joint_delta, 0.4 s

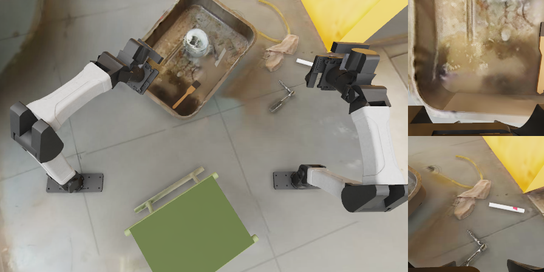R joints 0 71 71 -42 1 0, 331 -434 228, 74 -2 -68, -2 -100 0, 73. L joints -38 109 93 -49 -7 4, 348 192 123, 41 -16 -90, -61 -78 -14, 48. Camera -44 12 943, 24 -7 -97, -1 -100 7

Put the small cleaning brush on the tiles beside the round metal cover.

L415699796431543443499
